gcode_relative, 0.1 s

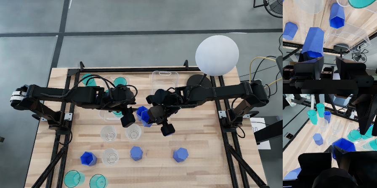R -45 -16 223, -23 62 -75, 92 38 3, 4. L 21 51 250, 18 -68 -71, 95 30 -4, 27. Camera -285 20 1018, 43 0 -90, -1 -100 -1

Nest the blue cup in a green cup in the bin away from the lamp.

T1 G91 G1 X1.7 Y1.2 Z-0.3 A0.1 B-0.1 C-0.4 S0.0
T2 G91 G1 X-1.3 Y-6.6 Z-1.0 A-0.1 B0.2 C0.9 S27.4
